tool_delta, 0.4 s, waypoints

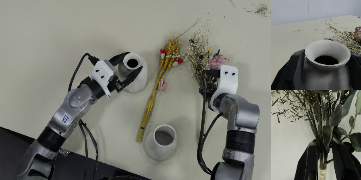R 198 889 275, -18 84 51, 96 25 -8, 14. L -5 796 330, 76 3 64, 64 -1 -76, 46. Camera 926, 0 95 30, 100 0 0

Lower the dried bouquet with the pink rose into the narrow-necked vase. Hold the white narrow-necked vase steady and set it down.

R543460437524528489486 L538514478494499501454
